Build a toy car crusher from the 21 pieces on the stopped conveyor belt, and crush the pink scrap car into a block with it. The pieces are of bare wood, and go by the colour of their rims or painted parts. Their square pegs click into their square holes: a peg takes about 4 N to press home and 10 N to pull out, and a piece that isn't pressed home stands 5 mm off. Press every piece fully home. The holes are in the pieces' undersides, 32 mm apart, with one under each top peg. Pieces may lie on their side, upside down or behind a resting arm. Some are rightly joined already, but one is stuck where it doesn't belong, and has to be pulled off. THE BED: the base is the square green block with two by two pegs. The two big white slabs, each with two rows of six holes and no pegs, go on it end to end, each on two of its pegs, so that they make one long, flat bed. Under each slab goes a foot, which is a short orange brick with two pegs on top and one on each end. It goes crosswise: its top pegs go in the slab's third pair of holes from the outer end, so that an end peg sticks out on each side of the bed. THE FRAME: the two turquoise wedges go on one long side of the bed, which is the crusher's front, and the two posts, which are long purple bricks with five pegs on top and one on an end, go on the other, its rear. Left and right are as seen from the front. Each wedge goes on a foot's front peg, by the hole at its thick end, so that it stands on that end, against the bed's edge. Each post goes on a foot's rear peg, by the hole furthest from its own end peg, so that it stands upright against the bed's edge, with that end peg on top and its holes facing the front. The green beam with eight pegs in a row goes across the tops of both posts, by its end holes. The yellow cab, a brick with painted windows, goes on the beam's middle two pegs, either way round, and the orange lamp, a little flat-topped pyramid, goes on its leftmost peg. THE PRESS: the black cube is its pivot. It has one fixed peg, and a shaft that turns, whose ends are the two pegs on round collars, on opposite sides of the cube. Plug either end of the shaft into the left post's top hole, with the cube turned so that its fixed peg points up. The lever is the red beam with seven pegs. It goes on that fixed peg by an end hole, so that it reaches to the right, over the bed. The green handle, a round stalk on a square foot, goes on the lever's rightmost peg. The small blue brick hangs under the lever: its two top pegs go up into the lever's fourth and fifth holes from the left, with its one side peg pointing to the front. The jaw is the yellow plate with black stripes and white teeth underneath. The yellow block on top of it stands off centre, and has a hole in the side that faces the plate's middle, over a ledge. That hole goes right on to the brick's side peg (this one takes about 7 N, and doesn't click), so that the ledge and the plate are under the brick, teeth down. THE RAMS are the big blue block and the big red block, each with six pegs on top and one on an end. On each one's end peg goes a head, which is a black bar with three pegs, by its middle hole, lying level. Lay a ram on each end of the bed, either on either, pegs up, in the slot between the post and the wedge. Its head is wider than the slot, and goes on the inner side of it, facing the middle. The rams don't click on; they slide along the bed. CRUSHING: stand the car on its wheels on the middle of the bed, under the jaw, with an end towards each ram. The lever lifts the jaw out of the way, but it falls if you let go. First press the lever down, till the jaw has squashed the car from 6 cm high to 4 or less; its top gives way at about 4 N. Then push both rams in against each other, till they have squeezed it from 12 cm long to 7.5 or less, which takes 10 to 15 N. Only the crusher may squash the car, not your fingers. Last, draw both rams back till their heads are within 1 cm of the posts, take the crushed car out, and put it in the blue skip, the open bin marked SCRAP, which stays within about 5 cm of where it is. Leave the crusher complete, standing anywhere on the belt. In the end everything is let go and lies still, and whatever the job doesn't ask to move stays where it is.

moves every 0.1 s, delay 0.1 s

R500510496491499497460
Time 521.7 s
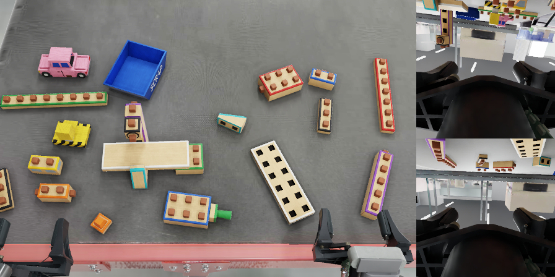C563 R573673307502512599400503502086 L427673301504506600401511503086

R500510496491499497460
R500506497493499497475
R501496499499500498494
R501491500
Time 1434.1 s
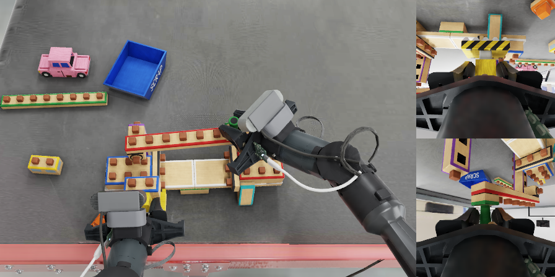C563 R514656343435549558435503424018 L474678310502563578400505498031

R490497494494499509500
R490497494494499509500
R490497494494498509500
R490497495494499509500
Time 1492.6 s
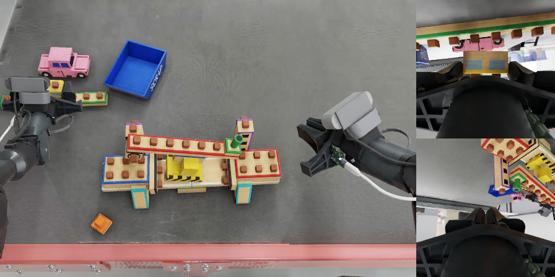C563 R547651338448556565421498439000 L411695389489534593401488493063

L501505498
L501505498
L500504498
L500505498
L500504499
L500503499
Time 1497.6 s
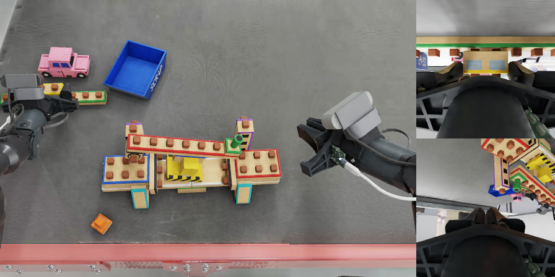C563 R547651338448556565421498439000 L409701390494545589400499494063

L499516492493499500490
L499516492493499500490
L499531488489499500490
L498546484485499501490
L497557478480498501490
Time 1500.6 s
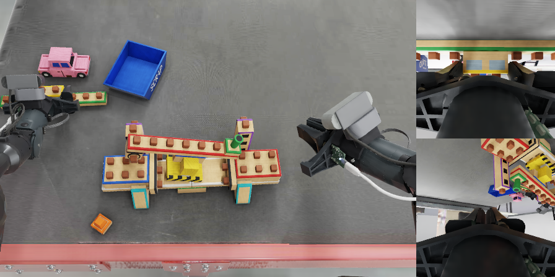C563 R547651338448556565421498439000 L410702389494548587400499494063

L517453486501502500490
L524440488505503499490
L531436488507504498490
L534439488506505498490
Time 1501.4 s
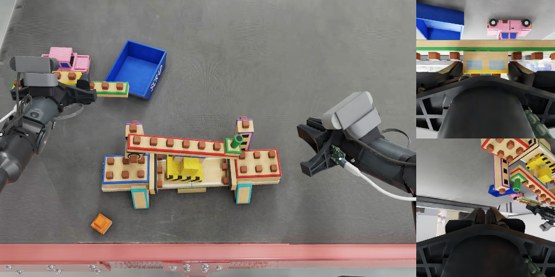C563 R547651338448556565421498439000 L430675381503546589400501503063

L545461486500505496490
L541468486499504497490
L534474488498503498490
L533476487498502498490
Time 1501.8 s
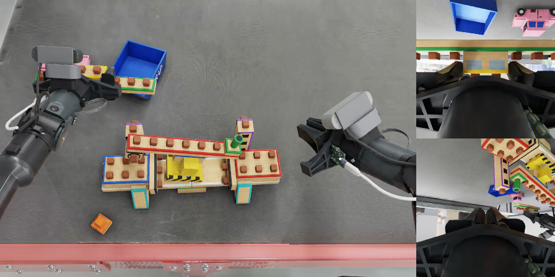C563 R547651338448556565421498439000 L448665376511548587401506510063

L534476486498501499490
L533477486498500499490
L531477486498499499490
L526479486498498500490
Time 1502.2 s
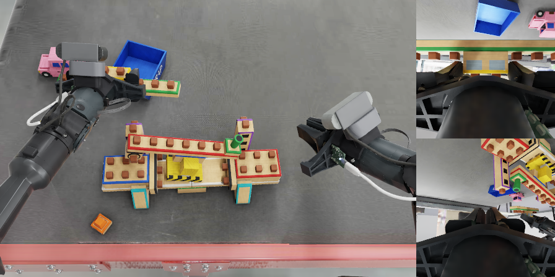C563 R547651338448556565421498439000 L461660372514552584401508512063

L521482487
L515484490499498501490
L506487495
L504488496501497502490
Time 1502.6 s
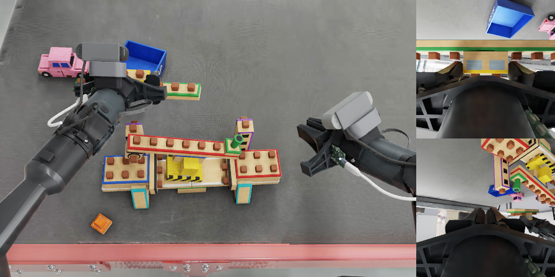C563 R547651338448556565421498439000 L469657368515554583401510511063

L504491496501497502490
L504491497501497502490
L502491498501497502490
L501491499501497503490
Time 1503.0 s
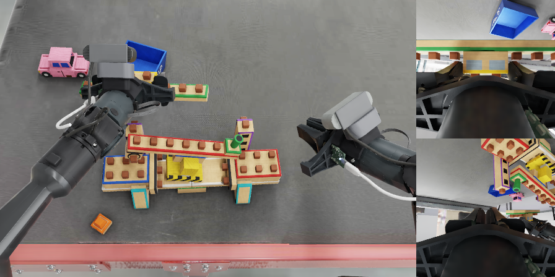C563 R547651338448556565421498439000 L472656366515555582401511510063

L501493499501497503490
L501494499501497504490
L499495501501497504490
L497496503501498504490
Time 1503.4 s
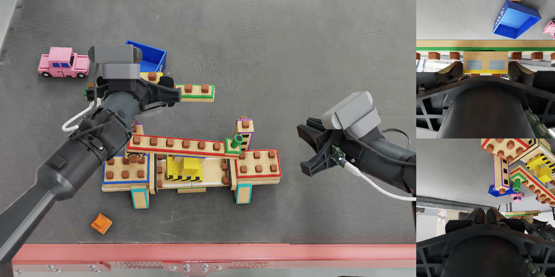C563 R547651338448556565421498439000 L475654364514555582401512509063

L494497504501498504490
L494498504501498504490
L493499504501498504490
L494499504501498504490
L494498504501498504490
L494498504501498504490
L494498505501498504490
L494498505501498504490
L494499504501498504490
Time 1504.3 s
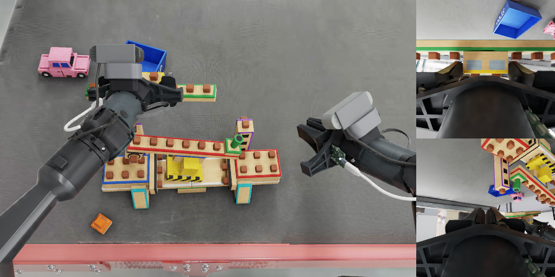C563 R547651338448556565421498439000 L475654364514555582401512509063

L494499504501498504490
L493499504501498504490
L493499504501498504490
L495501503500499503490
L496504501
L497504501499499503490
L496503501499499503490
L496501502500499503490
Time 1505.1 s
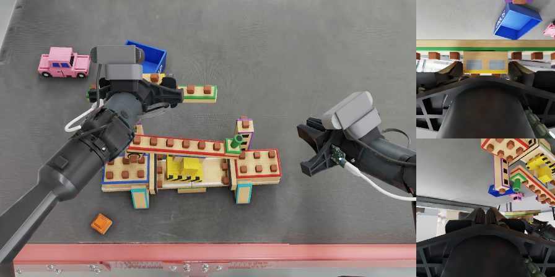C563 R547651338448556565421498439000 L476655364514556582401513508063

L495501503501499504490
L494500503501499504490
L495500503501499504490
L495500503501499504490
L494500503501499504490
L494500503501499504490
L495500503501499504490
L494500503501499504490
L494500503501499504490
L494500503501499504490
L495500503501499504490
L494500503501499504490
L495500503501499504490
L495500503501499504490
L495500503501499504490
L495500503501499504490
L495500503501499503490
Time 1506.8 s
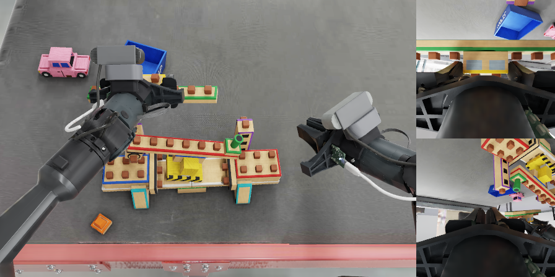C563 R547651338448556565421498439000 L476655364515556581401514508063

L496500502
L497500502
L498500502
L498500501
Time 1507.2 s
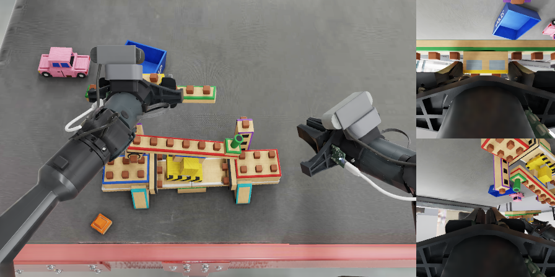C563 R547651338448556565421498439000 L475655364513556582401512508063

L497500501
L498500501
L498500502
L498500502
L498500501
L497500501
L497500501
L498500501
L498500501
L498500501
L498500501
L498500501
L498500501
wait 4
L511499494498498501490
L522497488497496502490
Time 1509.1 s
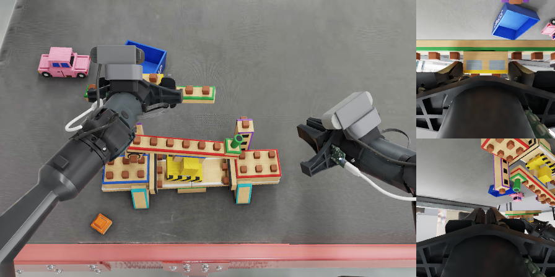C563 R547651338448556565421498439000 L475655364512556582401511508063

L528496482497494502490
L526496481499493501490
L519496483499493501490
L513497487500494501490
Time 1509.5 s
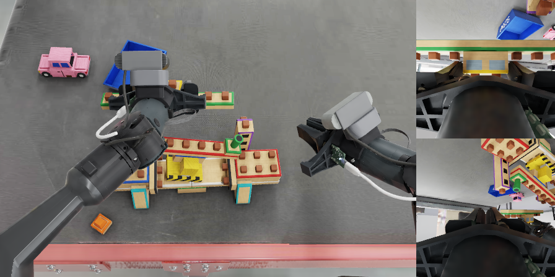C563 R547651338448556565421498439000 L485654359508559581400509503063

L505498492500495502490
L503498493501495502490
L502497494501495502490
L502497493501496502490
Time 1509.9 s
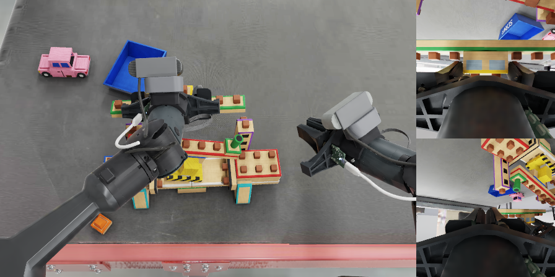C563 R547651338448556565421498439000 L489654356505559581400509499063

L501497494501496502490
L500497494502496502490
L500497494502495502490
L499497495502496502490
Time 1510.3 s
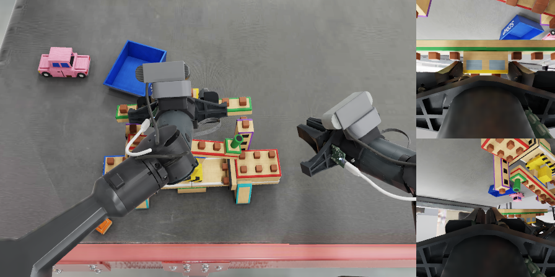C563 R547651338448556565421498439000 L492653354503558581400509497063

L497498497501496502490
L495498499501497502490
L493498500501497503490
L493498501501498503490
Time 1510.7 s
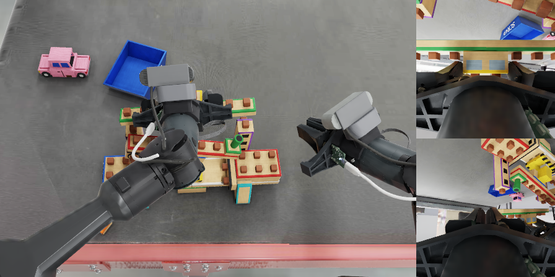C563 R547651338448556565421498439000 L493653353502558581401510495063

L493498501501498503490
L493498501501498503490
L493498500501498503490
L493499501501498503490
L494499501501498502490
L495499500501498502490
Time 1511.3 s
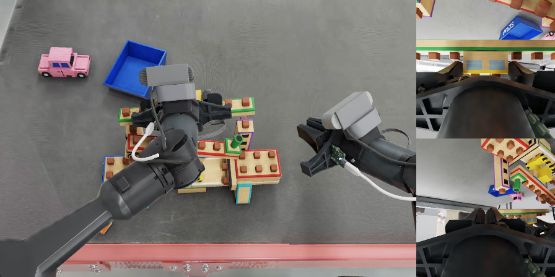C563 R547651338448556565421498439000 L493653353501558581401510495063

L495499500501498502490
L495499500
L495499500
L496499500
L496499500
L496499500
L496499500
L496499500
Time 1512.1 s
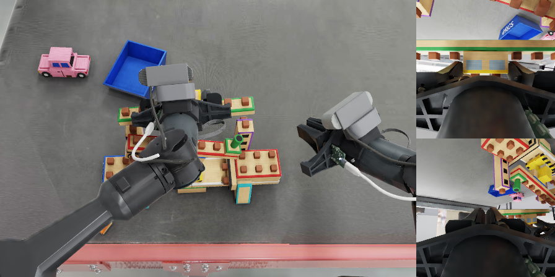C563 R547651338448556565421498439000 L492653353501558582401509494063

L496499500
L497500500
hold
hold
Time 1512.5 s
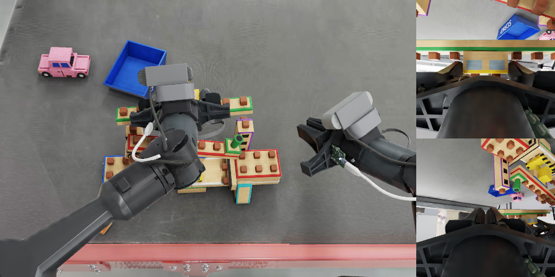C563 R547651338448556565421498439000 L492653353499557582401508493063

hold
L500502499
L500504499
L501507498
L501510498501500501490
L502510498
L503507498
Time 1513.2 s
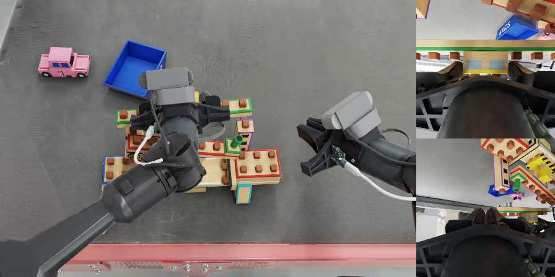C563 R547651338448556565421498439000 L491655352498557582401507492063

L504506498502501500490
L503506499
L502505499
L501502500
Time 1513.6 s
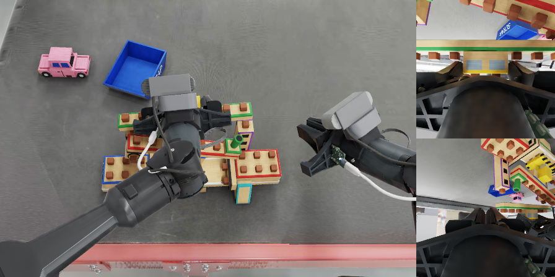C563 R547651338448556565421498439000 L492657352498556583401507492063

hold
hold
hold
L502501499
L504502499502501500490
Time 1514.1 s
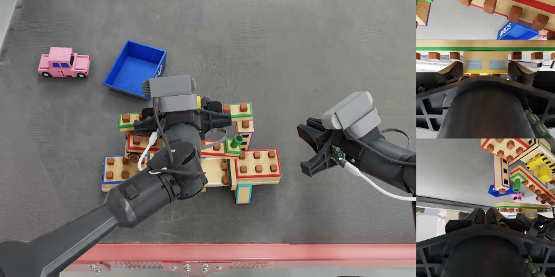C563 R547651338448556565421498439000 L492657352498556583401507493063

L504505499501501499490
L503508499
L502510498498500499490
L501510498497499499490
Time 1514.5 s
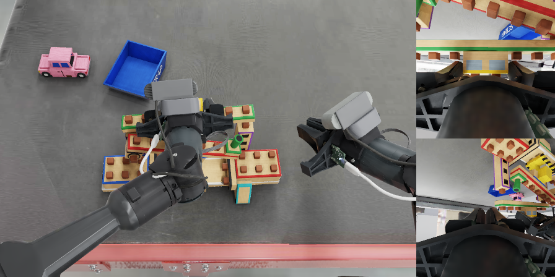C563 R547651338448556565421498439000 L493658352499555584400508494063

L501511496496499498490
L502512493495498497490
L504514491495498496490
L505515489494498495490
L509515488494499494490
L512515489494499493490
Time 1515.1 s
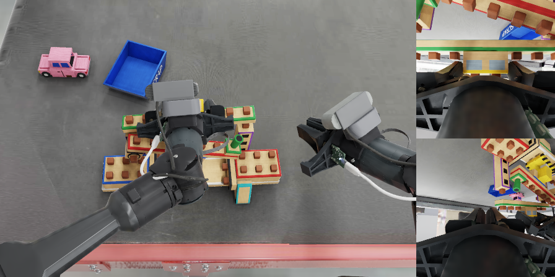C563 R547651338448556565421498439000 L494658351500555584400508495063

L514514490494500493490
L517510492495502492490
L517510492495502492490
L514510493496501494490
L511510494496500495490
L509509495496500496490
L506508496497499497490
L504508498498499498490
L505508497497499498490
L505508497497499497490
L505508497497499498490
L505508497497499498490
L505508497497499497490
L505508497497499497490
L505508497497499498490
L505508497497499498490
L505508497497499497490
L505508497497499497490
L505508497497499497490
L505508497497499497490
L505508497497499498490
L504507497497499498490
L504507497498499498490
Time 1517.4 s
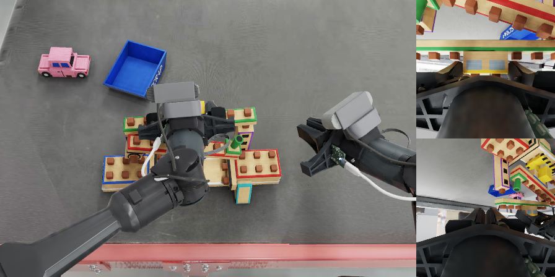C563 R547651338448556565421498439000 L494659351500555583401508494063

L504507497498500498490
L504507497498500497490
L502509497499499500490
L500511498499498502490
L500512499500497503490
L499512499500497504490
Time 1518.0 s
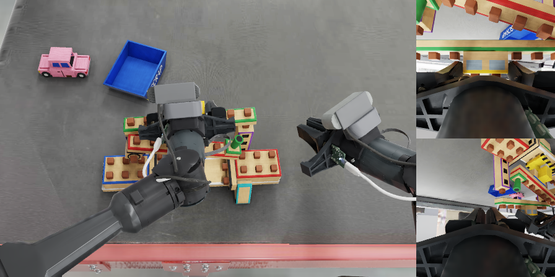C563 R547651338448556565421498439000 L494659351498554584400507494063

L498513499500496504490
L497513499500496504490
L497514498499497504490
L496514498499497504490
